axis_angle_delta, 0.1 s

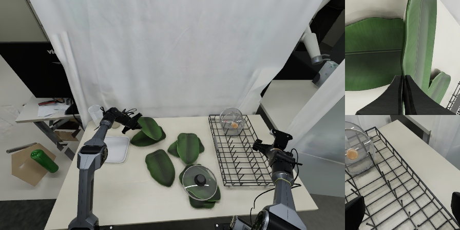R 302 -497 273, 64 -41 -65, -54 -84 0, 100. L 557 171 130, 29 -54 -79, 39 -69 61, 3. Camera -98 -7 913, 70 -3 -72, -2 -100 3

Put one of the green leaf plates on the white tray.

right position: 0.0 0.0 0.0; rotation: 0.04 -0.25 0.97 0.1
left position: 0.1 0.2 0.9; rotation: 0.01 -0.87 0.49 1.3; gripper: 0.0
